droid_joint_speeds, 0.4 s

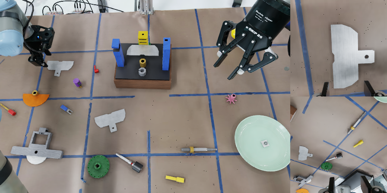R joints 82 -84 81 -63 -69 40, 455 -202 351, -35 42 -84, -80 -60 2, 43. L joints -74 -130 -80 -60 90 110, 722 436 45, 0 0 -100, -100 7 0, 57. Camera 177 -28 802, 42 4 -91, -1 -100 -5

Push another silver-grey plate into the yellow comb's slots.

[0.00, 0.00, 0.00, 0.00, 0.00, 0.00, 0.52, 0.00, -0.03, -0.01, 0.04, 0.00, 0.00, 0.35]
